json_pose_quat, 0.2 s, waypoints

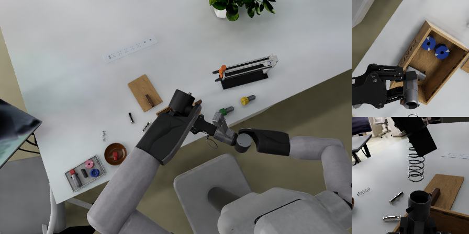R 449 46 156, 75 64 -18, 60 -76 -23, 25. L 465 32 263, 17 -24 -96, 78 62 -1, 14. Camera 283 172 1120, 20 -9 -98, -41 -91 0
{"right": {"position": [0.449, 0.046, 0.156], "rotation": [0.293, -0.746, -0.179, -0.570], "gripper": 0.025}, "left": {"position": [0.465, 0.032, 0.263], "rotation": [0.131, 0.429, 0.891, -0.069], "gripper": 0.014}}

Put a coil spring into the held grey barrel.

{"right": {"position": [0.449, 0.045, 0.156], "rotation": [0.294, -0.747, -0.177, -0.570], "gripper": 0.012}, "left": {"position": [0.466, 0.031, 0.260], "rotation": [0.132, 0.430, 0.890, -0.070], "gripper": 0.001}}
